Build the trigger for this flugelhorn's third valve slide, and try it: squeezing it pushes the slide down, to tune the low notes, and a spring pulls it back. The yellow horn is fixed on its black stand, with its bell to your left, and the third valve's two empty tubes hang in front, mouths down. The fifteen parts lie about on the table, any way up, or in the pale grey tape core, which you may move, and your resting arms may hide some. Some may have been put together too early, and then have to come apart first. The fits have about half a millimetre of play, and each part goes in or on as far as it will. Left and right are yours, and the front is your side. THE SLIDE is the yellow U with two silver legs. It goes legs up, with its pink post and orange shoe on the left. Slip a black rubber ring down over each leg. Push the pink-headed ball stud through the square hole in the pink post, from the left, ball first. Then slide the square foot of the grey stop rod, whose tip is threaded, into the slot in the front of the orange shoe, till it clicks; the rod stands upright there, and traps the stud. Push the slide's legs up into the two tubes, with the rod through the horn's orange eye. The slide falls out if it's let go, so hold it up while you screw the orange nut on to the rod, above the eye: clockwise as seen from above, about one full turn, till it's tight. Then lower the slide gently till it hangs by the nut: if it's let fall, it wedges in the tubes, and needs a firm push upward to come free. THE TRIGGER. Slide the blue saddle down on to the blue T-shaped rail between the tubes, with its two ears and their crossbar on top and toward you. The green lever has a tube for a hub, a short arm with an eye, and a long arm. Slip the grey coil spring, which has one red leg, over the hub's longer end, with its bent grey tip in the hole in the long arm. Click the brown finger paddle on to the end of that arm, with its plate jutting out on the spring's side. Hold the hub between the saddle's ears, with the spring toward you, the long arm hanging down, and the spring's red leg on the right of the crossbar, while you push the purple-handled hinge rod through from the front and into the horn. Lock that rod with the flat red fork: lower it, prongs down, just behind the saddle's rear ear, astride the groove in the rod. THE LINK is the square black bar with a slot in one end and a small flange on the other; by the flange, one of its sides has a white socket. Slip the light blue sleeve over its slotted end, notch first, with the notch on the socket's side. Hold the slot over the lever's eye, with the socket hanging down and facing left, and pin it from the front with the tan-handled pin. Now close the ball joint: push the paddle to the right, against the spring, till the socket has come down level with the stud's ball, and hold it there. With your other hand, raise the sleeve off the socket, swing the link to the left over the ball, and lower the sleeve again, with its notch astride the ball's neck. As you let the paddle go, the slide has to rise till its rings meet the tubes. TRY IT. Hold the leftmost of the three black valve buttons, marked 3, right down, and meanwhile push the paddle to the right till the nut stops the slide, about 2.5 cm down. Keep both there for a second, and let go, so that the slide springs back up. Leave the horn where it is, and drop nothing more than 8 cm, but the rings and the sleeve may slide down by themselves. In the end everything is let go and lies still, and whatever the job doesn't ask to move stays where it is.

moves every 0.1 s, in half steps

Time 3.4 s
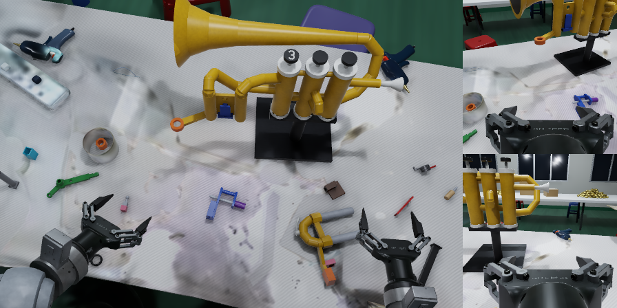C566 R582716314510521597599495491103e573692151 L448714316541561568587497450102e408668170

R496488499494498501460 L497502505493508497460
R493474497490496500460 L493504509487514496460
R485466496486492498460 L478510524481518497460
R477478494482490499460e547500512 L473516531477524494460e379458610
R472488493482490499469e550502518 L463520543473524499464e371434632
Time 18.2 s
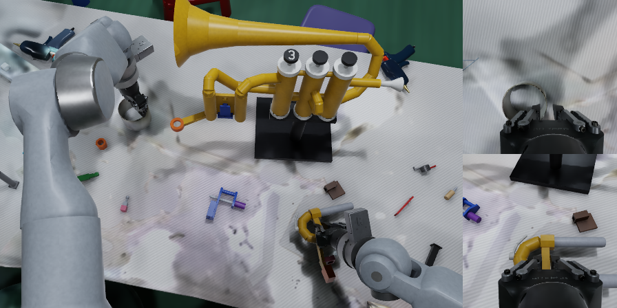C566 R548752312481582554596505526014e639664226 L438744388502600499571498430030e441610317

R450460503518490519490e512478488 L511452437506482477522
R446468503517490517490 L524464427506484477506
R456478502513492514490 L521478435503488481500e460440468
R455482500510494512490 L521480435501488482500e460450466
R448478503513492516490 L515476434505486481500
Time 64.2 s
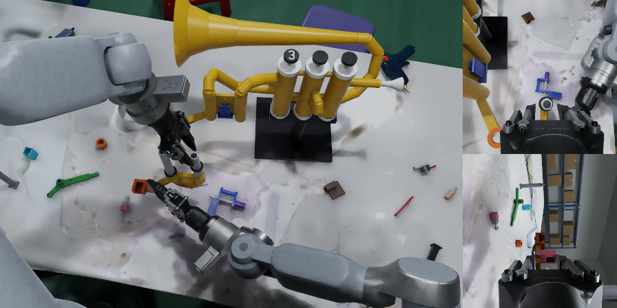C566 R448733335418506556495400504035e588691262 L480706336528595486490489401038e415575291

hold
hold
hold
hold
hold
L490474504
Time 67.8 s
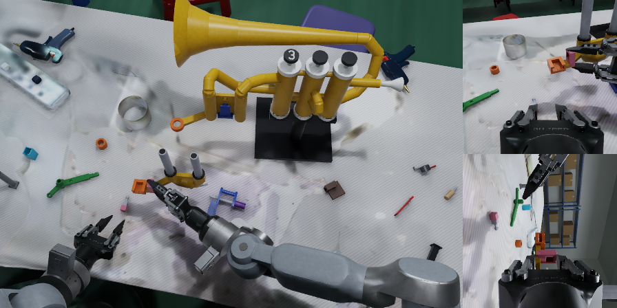C566 R448733335418506556495400504035e588691262 L431741314523566571595500469031e371610253

L480534487502488498500
L486530490500490498500
L487530494504488497500
L490532490502488498500
L488526492502490498500
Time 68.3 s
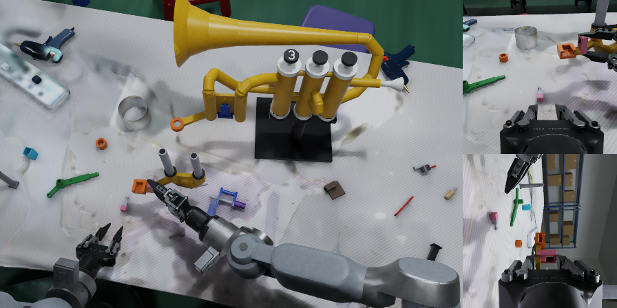C566 R448733335418506556495400504035e588691262 L429748313517564575598498479031e370622254

L491520495502494498500
L491518493500496500500
L489514496502494500500
L493514495
L493516493500496500500
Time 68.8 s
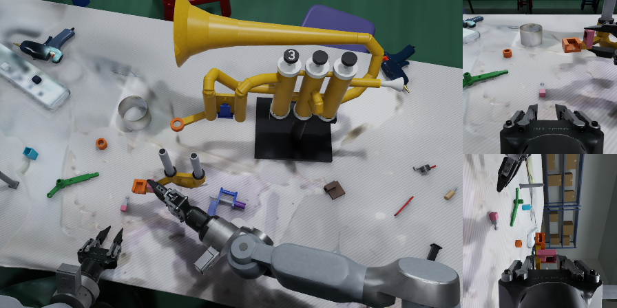C566 R448733335418506556495400504035e588691262 L428751312515562577599497483031e370627255

L491514495500494500500
L495510495
L495506497
L495504497
L495502497
L496502499
L496502499
hold
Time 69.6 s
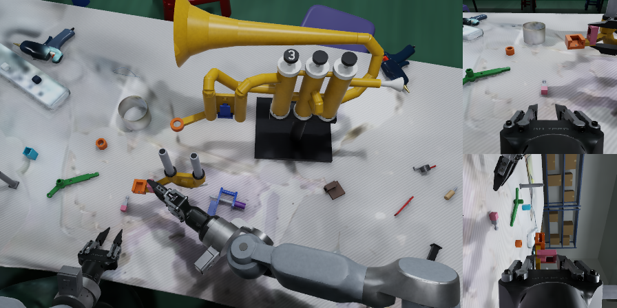C566 R448733335418506556495400504035e588691262 L427753312514562577599497485031e370629255

hold
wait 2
L502510526
L504516548500502500500
L508512559
L504506536
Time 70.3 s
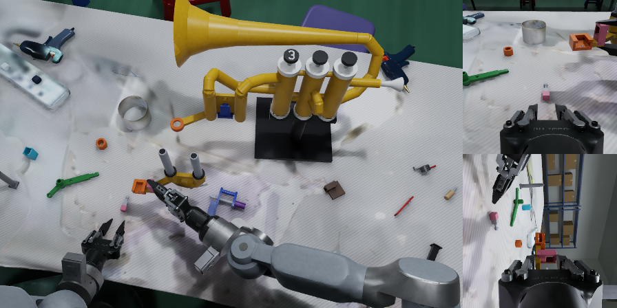C566 R448733335418506556495400504035e588691262 L427756319514563576599497485031e370631255

L506510525
L506514523500502498500
L505512528
L502510524
L505508519
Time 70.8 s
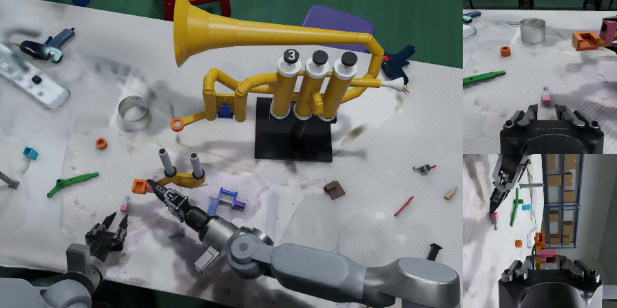C566 R448733334418506556495400504035e588691262 L428759324515563576599496484031e370634255

L505506515
L503504516
L504506513
L505504515
L504506513
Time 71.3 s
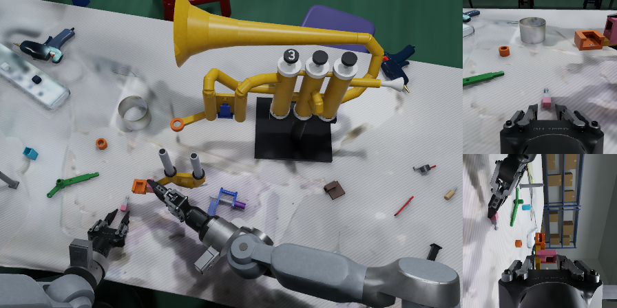C566 R448733334418506556495400504035e588691262 L428761326515563576599496484031e371636255

L504502510500500500469
L503500504500500500469
L503498504502500500480
L505498503502500500487
L504498501500500500487
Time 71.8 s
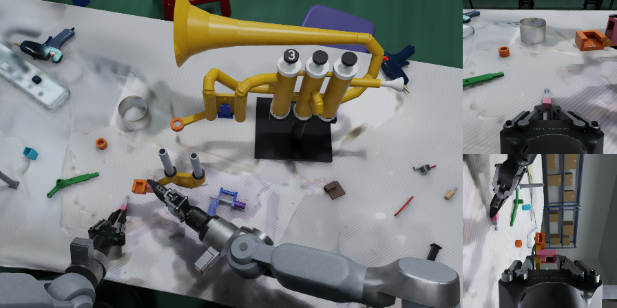C566 R448733334418506556495400504035e588691262 L429761327515563576599496484014e371636255

L502498502500500500487
hold
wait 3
R502494500503500504490 L500472500
R504490499503500508490 L500444500
R508490501501500508490 L502430502500510500490
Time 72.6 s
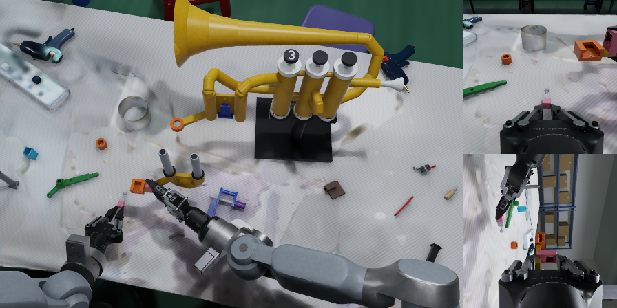C566 R447731334417502556499400502035e588692261 L428754328516562576598496483014e370629255

R515488504501500508490 L508428501498520498490
R517486505502500510490 L500428502498520500490
R517484503502502512490e508514478 L501428506500526500490
R519482503502502512490e508514476 L503428508498532498490
R515490504499502508490 L495450509500522500490
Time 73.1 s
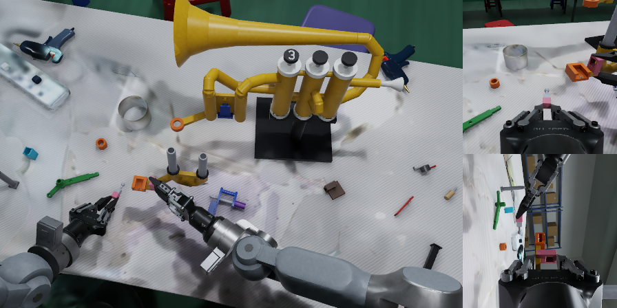C566 R450726334417493556509400500035e589694258 L429736328533564570592495461014e371606251

R515490505501502508490 L495456509500522502490
R514484502502500512490 L501452504498532500490
R513496504501500508490 L489444516500536502490
R509504507 L491452516500536502490
R507504503 L491458516500536502490
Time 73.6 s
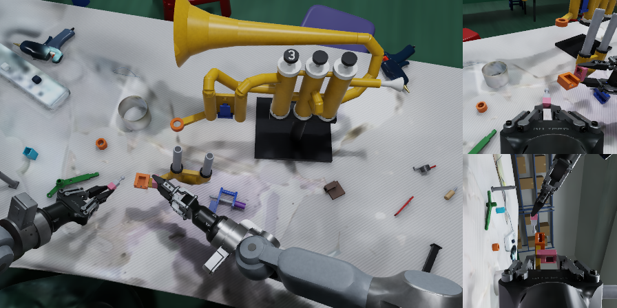C566 R451724334418487555515401499035e590695256 L431725328551564557578494437014e375594249

R504502501 L491460516500536502490
R504502501 L491464516500536502490e496502487
R504502501 L491466518500536502490e492514489
R502502502 L495472519500534502490
Re500508490 L497474519500534502490
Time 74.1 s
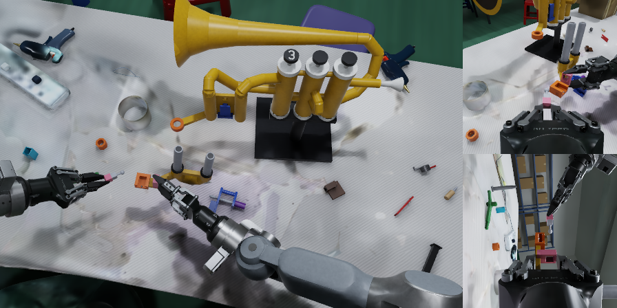C566 R452724334418487555515401499035e590695256 L431716330567565536552493415014e374595247

Re500508490 L500478514500536500490
R502502502 L501482516500536500490
L503488518500534500490
L505488519500534500490
L511494516500536500490
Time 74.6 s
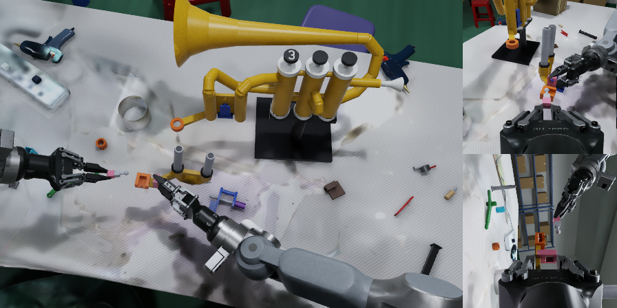C566 R452724334418487556515401499035e590696255 L434712330575565506516491402014e370612251

L515498518502534500490
L523512514502528500490
L526518512500522500490
L525518506500518498490
L519512507502512498490
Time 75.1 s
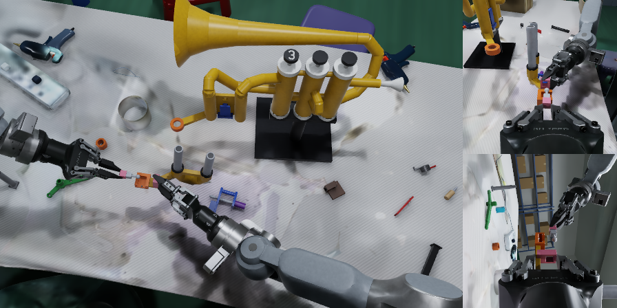C566 R452724334418487556515401499035e590696255 L439716330575565489493491401014e370633256

L515508504500506500490
L516504501
L516502499
L516504499
L514504498500502500490
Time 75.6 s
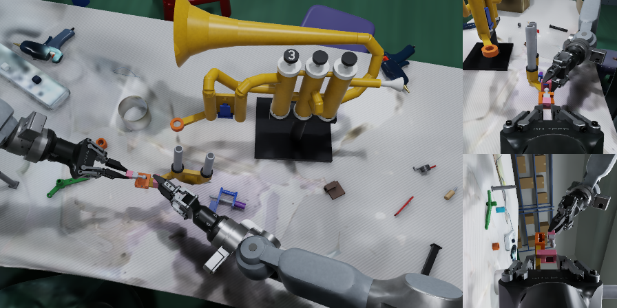C566 R452724334418487556515401499035e590696255 L442717331575566488491492401014e371637257

Re498506490 L514504498
Re498508490 L514504498
L510504498
L506502497
hold
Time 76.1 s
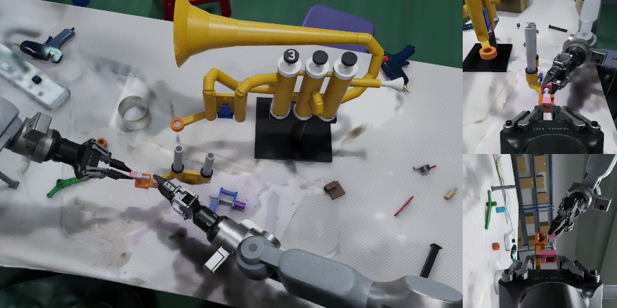C566 R452724334418487556515401499035e590697254 L445718330574565487490492401014e371638258

hold
hold
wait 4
L502506500
L504510499502496502490
L508508499
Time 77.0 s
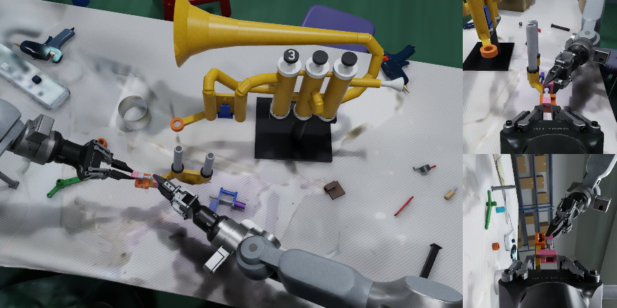C566 R452724334418487556515401499035e590697253 L445719331574566489492493401014e371637257

L509504494
L510502498
L510504498
L512502498
L514502498
